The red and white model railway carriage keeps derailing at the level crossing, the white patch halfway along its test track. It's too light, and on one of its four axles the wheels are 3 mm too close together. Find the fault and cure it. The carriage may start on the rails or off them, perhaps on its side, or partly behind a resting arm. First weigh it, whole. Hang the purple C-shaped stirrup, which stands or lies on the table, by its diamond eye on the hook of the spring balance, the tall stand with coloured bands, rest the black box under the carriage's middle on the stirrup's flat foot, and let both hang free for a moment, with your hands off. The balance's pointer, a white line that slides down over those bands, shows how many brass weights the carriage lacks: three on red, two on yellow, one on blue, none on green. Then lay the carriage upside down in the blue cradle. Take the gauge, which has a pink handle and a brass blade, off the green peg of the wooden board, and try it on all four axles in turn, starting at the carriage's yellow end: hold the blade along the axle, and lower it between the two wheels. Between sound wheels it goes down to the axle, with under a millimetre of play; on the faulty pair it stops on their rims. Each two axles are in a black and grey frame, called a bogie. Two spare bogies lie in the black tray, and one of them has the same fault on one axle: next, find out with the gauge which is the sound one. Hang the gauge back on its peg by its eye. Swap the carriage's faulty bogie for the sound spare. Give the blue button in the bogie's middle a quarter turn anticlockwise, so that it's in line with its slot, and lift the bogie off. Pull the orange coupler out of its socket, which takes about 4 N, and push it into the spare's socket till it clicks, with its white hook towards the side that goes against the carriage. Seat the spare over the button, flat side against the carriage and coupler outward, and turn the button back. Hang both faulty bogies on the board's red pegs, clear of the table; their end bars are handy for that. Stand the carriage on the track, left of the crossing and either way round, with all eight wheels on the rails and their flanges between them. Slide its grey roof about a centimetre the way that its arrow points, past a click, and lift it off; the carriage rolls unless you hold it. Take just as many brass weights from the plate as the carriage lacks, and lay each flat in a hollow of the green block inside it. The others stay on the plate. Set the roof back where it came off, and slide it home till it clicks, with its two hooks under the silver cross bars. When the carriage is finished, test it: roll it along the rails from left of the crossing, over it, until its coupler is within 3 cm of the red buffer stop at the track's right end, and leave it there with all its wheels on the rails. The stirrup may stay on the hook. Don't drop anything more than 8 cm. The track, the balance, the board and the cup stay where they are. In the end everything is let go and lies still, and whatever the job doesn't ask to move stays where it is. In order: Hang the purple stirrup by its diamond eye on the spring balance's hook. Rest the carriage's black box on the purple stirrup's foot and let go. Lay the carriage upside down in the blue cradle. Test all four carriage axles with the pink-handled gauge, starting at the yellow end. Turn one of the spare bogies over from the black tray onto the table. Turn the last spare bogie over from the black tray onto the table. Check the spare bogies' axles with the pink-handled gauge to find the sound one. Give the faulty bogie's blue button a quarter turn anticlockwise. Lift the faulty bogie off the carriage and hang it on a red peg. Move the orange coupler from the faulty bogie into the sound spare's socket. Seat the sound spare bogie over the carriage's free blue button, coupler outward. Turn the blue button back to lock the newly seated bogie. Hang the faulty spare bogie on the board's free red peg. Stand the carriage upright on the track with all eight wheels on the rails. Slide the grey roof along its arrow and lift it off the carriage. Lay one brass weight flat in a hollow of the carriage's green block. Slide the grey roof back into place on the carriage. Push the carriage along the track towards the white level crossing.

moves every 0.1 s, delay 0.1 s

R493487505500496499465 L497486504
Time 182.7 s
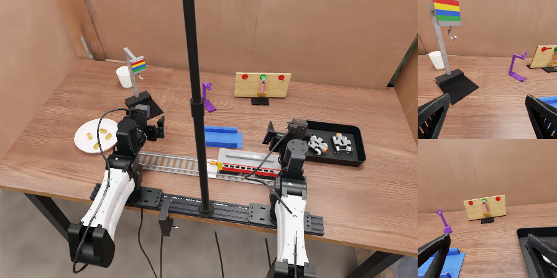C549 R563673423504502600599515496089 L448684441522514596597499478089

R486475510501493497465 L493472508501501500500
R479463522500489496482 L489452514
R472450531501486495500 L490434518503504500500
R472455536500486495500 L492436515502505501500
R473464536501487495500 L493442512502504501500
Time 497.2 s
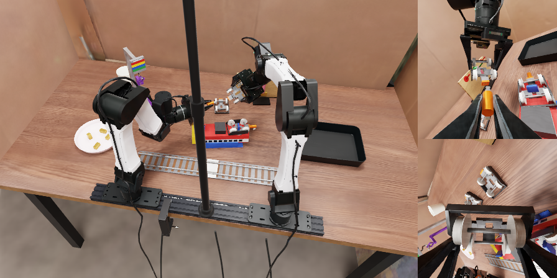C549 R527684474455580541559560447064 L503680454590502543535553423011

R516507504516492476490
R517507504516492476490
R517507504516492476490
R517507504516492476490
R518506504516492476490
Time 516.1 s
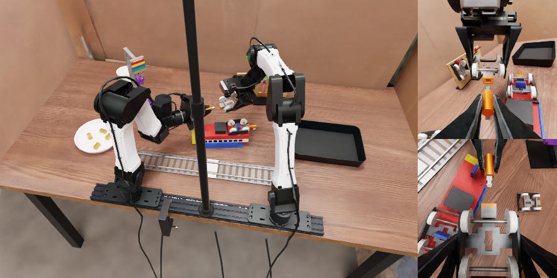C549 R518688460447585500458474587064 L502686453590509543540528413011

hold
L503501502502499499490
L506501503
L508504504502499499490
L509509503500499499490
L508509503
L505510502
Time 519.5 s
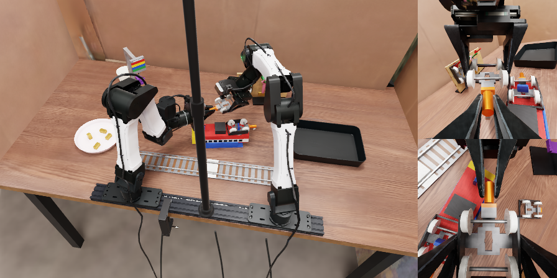C549 R514688458448585498454474585064 L505687454590506544540530414011

R480496490496496506490 L499501502
R478495488496496507490
R478495489496496507490
R478495489496496507490
R478495489496496507490
R478495489496496507490
R478495489496496507490
R478495489496496507490
R479495490497496507490
R479495490497496507490
R479495490496496507490
R479495490496496507490
R490498500500499504490
R502500510504501501490
R513502519507503498490
R514503518506504497490
R518504517505504495490 L501500499500501500522
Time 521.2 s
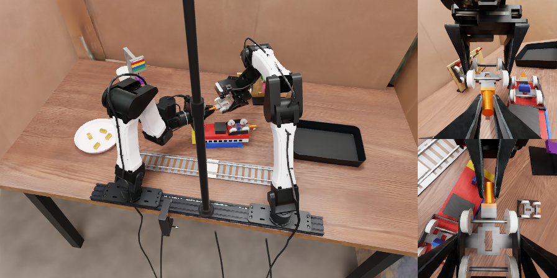C549 R514688459448585499453473584064 L505687455588506546543530415011

R522505517505505494490 L502500497500502500522
R511502506501502497490 L490500491501503500516
R494499492496499502490 L477498485502503500500
R490498492496498504490 L478498485502503500500
R490498497499499504490 L476492480501504501500
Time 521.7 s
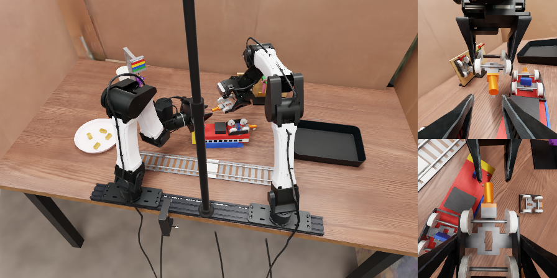C549 R516688458449586498454475585064 L499690454587508548545528415032

R495498502 L472491476500505502500
R498499503 L475491478501505501500
R496501501500504499490 L477484478499506503500
R492504501500509497490 L475482476495507506500
R491504499499512496490 L473469476499507504500
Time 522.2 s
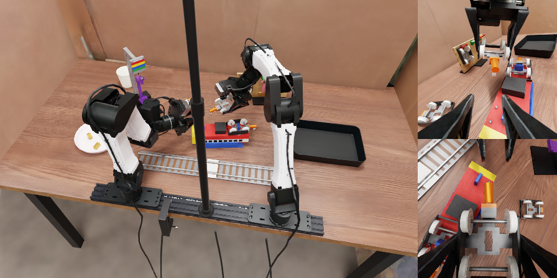C549 R513689458448585498455475586064 L487691447585522547544518412032

R486503494495515496490 L473465476502508504500
R483504492493518496490 L473467477500509505500
R481505491491519496490 L473464478503509505500
R478505489490520497490 L473462479504509505500
R478505490490522497490 L472465479504510505500
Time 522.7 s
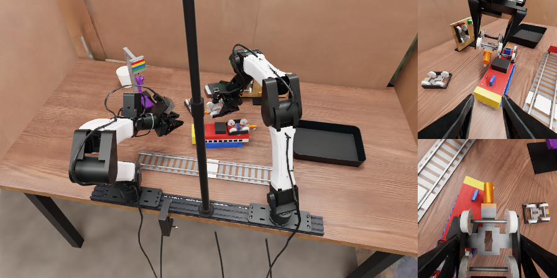C549 R504690453450587499468483593064 L472687437583540539543500410032

R481504491491521497490 L477466485508510504500
R482506491490519497490 L484469493514510503500
R484507493491517498490 L490475496515509502500
R485508495492515498490 L493479498513507501500
R488507496494513498490 L494481499511506500500
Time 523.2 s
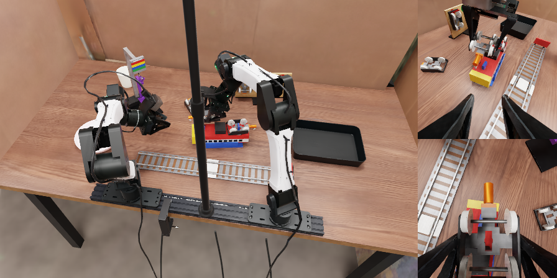C549 R494693447452587497485495599064 L464682431581548532538497408032

R491505498496511499490 L496482500509504499500
R496506500497509499490 L499484501509504499500
R498507501498506499490 L501486502508503498500
R499507502500505499490 L502488502506502498500
R498508502500503499490 L502489501505501497500
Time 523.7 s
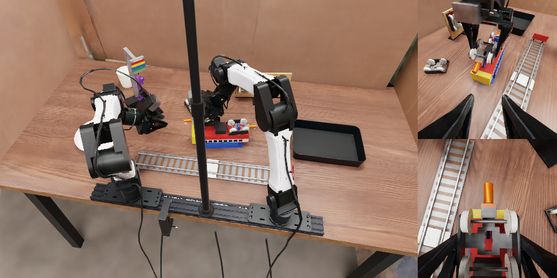C549 R491695445451587496493500600064 L462681430581549531535501406032

R498508502 L502489501504501497500
R498507503 L503490500503501497500
R499506503 L503490500503501497500
R501505503 L502490500503501497500
R501503504 L503490500503501497500
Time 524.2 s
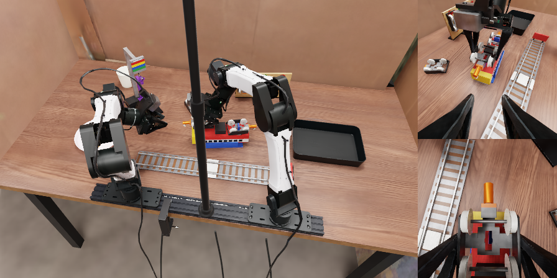C549 R490697444451587496493501600064 L462681430581550531535501406032

R501503505 L503489501504501497500
R501502505 L502490501503501497500
R501502505 L502490500503501497500
R501502504 L502493500503501498500
R501502503 L501496500
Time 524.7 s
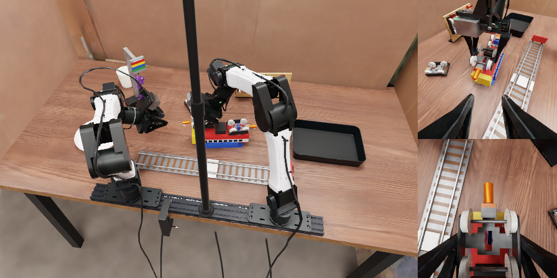C549 R490697445452587497494501600064 L463679430582547531535502406032

R501502502 L500498500
R501502501
hold
hold
hold
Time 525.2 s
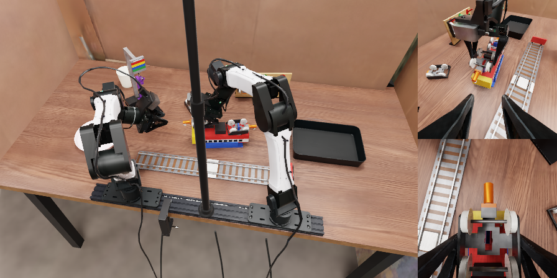C549 R490697445452588498495500600064 L463678430583546532534504406032

R500504500
R499507500500499501490
R499509499
R500507498
R500504498
hold
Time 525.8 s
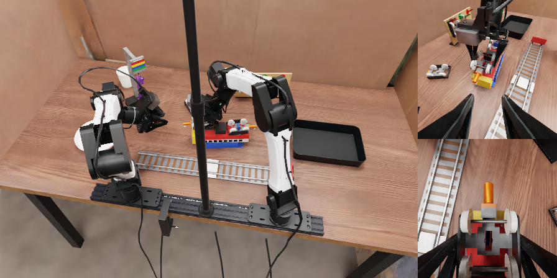C549 R491700445452588498495500600064 L463678430583546532534504406032

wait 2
R499502499500498500490
R499503499
R499503499
R499503499
R499503499
R499503499
R499503499
R499503499
R499503499
R499502499
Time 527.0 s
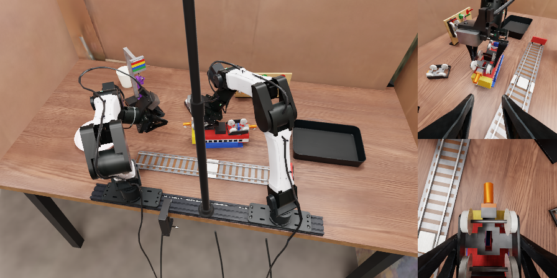C549 R490700445452588498494499600064 L463678430583546532534504406032

R499502500
R499502500
hold
hold
hold
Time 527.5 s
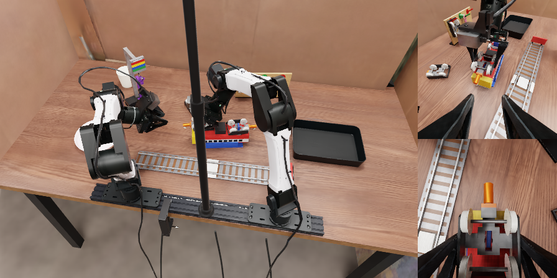C549 R490701445452588497494500600064 L463678430583547532534503406032

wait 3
R500504500499500500490
R500510499498500499490
R500512499
R501513499497501499490
R501514498
R501516499499501499490
R501515499
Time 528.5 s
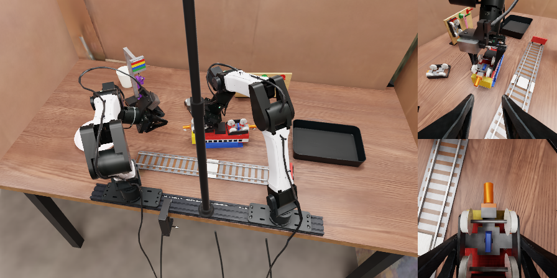C549 R490705445453588496494501600064 L463678430583547532534503406032

R501514498
R502513498
R502513498
R502511498
R502505498500501499490
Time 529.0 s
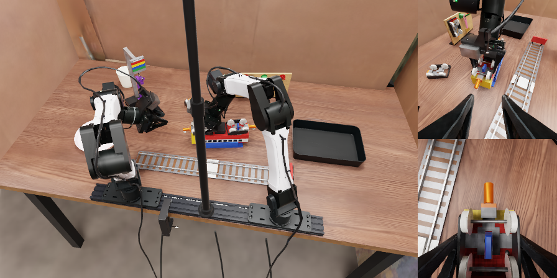C549 R490707445452588496493501600064 L463678430583547532534503406032

R503500499501501499490
R503500499
R503500499
R503500499
R503501499
R503500499
R503500499
R503500499
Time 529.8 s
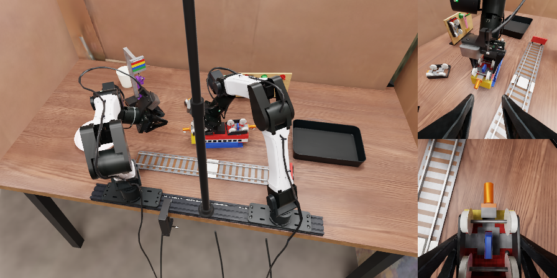C549 R490707445451587497493500600064 L463678430583547532534503406032

R502501500
R502500500
R502500500
R502501500
R502500500
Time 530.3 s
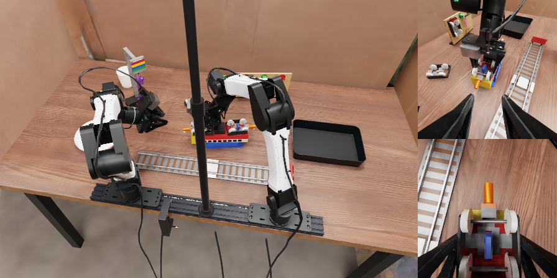C549 R490707445451587497494500600064 L463678430583547532534503406032

R502500500
hold
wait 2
R501500500500500500519
R501500500500500500519
R501500500500500500517
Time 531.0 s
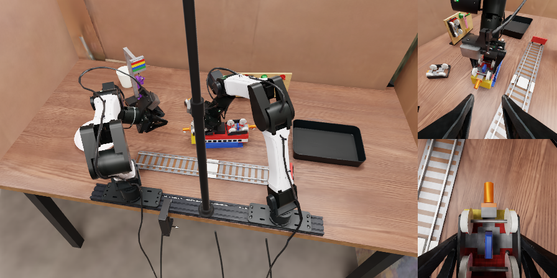C549 R491708445454589497494500600081 L463678430583547532534503406032

R498496502
R497496502
R497496502
R501483507503500501500
R505470512505501500500
R501473511505500493500
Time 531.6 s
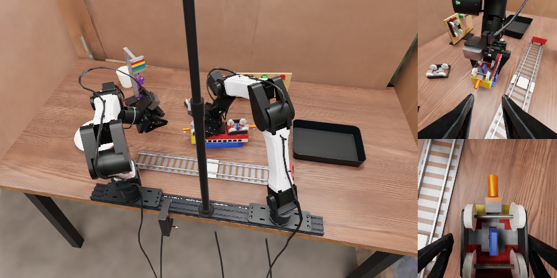C549 R492708443455589495494503600082 L463678430583547532534503406032

R496480510505499488500
R495491509504499487500
R494498507503500483500
R497503507502501478500
R499503508503502475500
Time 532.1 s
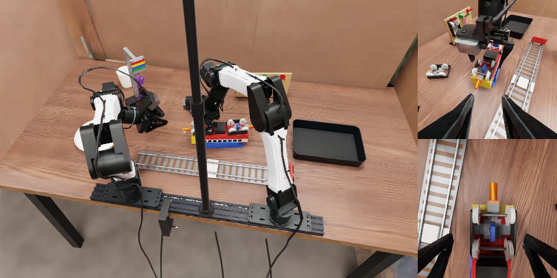C549 R491700443469595496493502600082 L463678430583547532534503406032

R501501510504503474500
R503500511505503477500
R504501512505504480500
R504504511504503487500
R502506511504502492500
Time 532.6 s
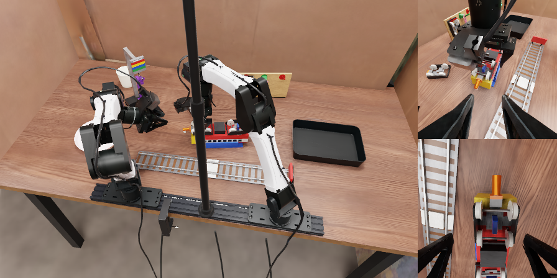C549 R491698443498600499494501600082 L463678430583547532534503406032

R501506509503501496500
R500506507502501497500
R499506505
R499506504
R498505504
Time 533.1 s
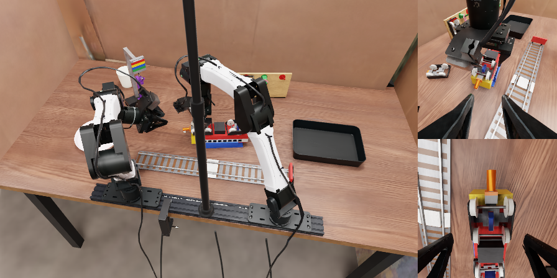C549 R492699444500600500496500600082 L463678430583547532534503406032

R498504503
R499501502
hold
hold
hold
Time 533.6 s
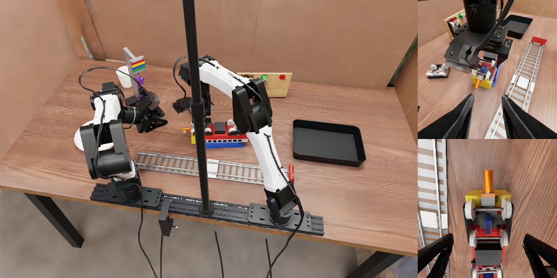C549 R492700445501600501496499600082 L463678430583547532534503406032

hold
R500500500499500500460
R500500500499500500460
R499501500500500500462
R500501499500500500481
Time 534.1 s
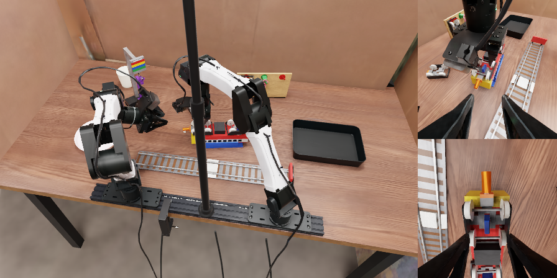C549 R492700446501600501496499600034 L463678430583547532534503406032

R501501499499500500490
R501501498
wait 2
R502506500
R502511500
R504514498
R505515497498500498500
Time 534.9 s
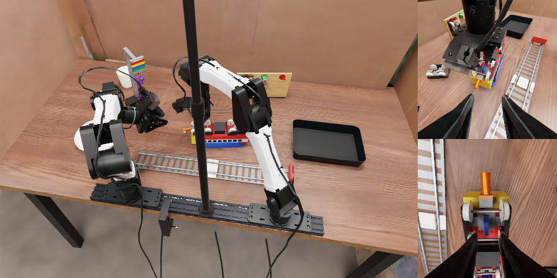C549 R491702446501600501496499600025 L463678430583547532534503406032

R506513497
R505511498
R504512499
R503512501
R503511501
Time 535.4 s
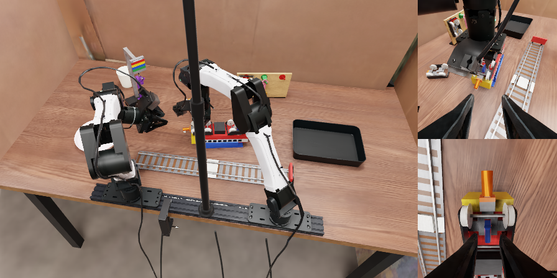C549 R491704446501600501496499600025 L463678430583547532534503406032

R504510499
R504508499
R504507499
R504507499
R504507499
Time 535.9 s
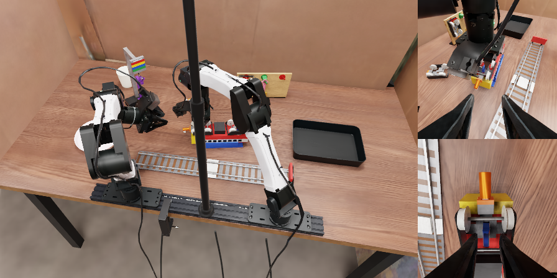C549 R491705446502600500496500600024 L463678430583547532534503406032

R504506499
R503504499
R502502500
hold
hold
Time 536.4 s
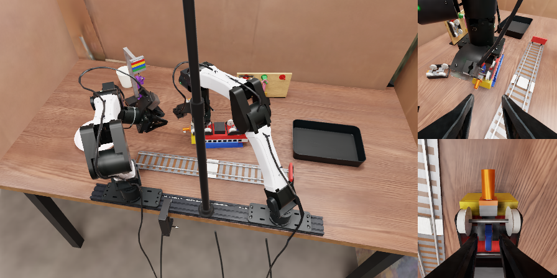C549 R492707445502600499496501600024 L463678430583547532534503406032

hold
R500500500500500501476
R500499500500500501476
R501499499500500500493
R501499500500500500493
R501499500500500500493
R501499500500506500493
R501499500500513500493
R501499500500520501493
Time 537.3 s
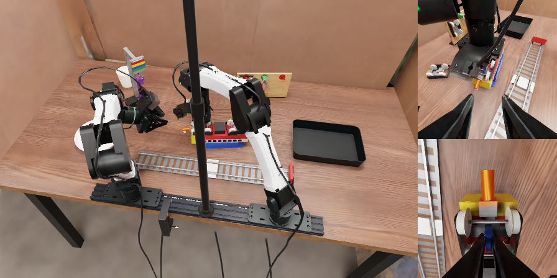C549 R492707445502600499497501600008 L463678430583547532534503406032

R500499500500525501493
R501499500500528501493
R501499500500530501493
R501499500500531500493
R501499500500531500493
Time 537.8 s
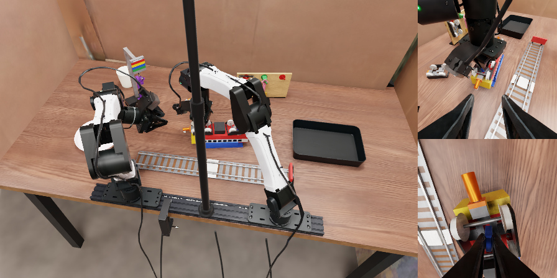C549 R492707446502600499524501597008 L463678430583547532534503406032

R501499500500531501493
R501499500500531501493
R501499500500531501493
R501499500500532501493
R500499500500532501493
